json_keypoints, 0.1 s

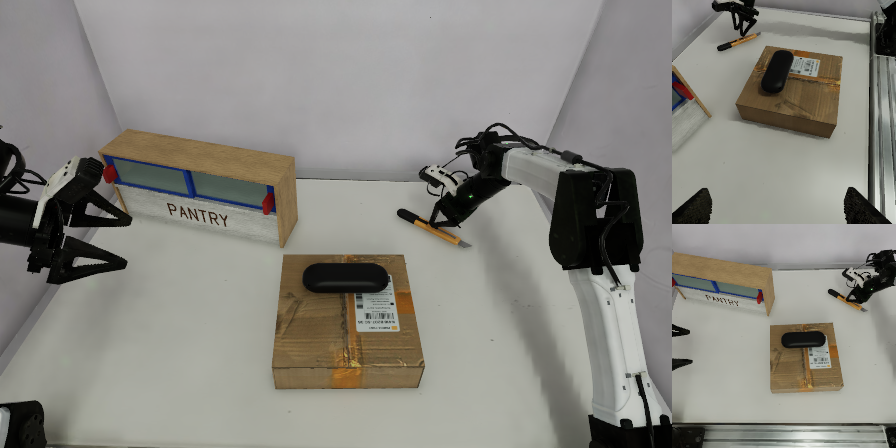R 551 -257 48, 30 41 -86, -78 63 3, 53. L 209 274 283, 26 -83 -50, -96 -29 -2, 82. Camera -183 -18 678, 74 0 -67, 2 -100 2
{"right": {"points": [515.0, -305.8, 151.0, 579.2, -279.7, 46.4, 522.4, -233.5, 48.7]}, "left": {"points": [177.8, 372.9, 343.4, 159.7, 259.2, 282.3, 257.5, 288.6, 283.9]}}

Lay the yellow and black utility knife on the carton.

{"right": {"points": [517.7, -298.8, 148.9, 584.3, -275.1, 45.1, 526.9, -227.9, 45.7]}, "left": {"points": [171.3, 378.9, 334.1, 152.6, 260.7, 281.9, 251.1, 291.0, 279.7]}}
